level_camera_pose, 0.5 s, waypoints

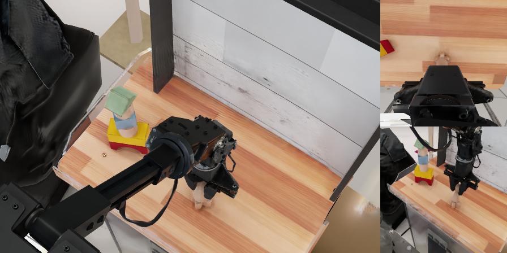R 19 784 280, 0 100 -2, 84 0 -54, 19. Camera 869, 0 90 43, 100 0 0
R505696320500600498584500446019

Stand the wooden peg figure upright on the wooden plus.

R505695320500600500585500447013
